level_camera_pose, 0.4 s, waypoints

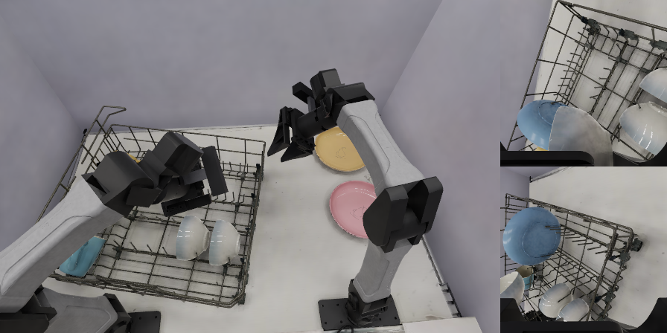R 70 603 453, -69 71 13, 73 67 13, 48. L -175 574 344, 14 81 57, 29 51 -81, 62. Camera 844, 0 82 57, 100 0 0
R518651363431571513573567513048 L456643336514581557529551419062

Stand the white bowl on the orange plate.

R505652360430571502569568525048 L462647341503572569507569428022
